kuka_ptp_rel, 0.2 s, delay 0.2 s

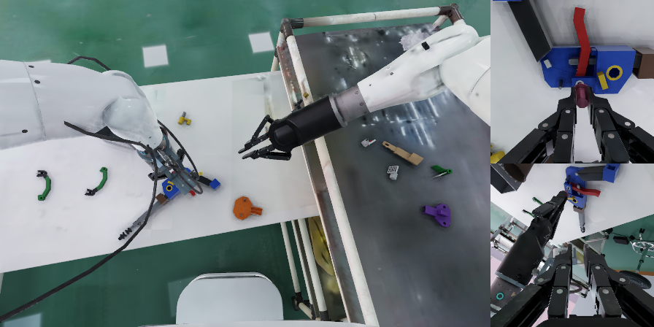R joints 101 -60 -102 33 -31 -77 114, 356 -32 239, -14 75 -65, -70 -54 -47, 12. L joints -97 71 107 -71 110 60 -16, 353 185 63, 3 4 -100, -70 71 1, 12. Camera 138 0 809, 32 -6 -95, -2 -100 5

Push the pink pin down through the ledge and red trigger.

R: GRIP(11.8)
L: PTP_REL {A1 0.84, A2 0.46, A3 -0.31, A4 1.41, A5 0.27, A6 -0.42, A7 0.68}
L: GRIP(0.0)
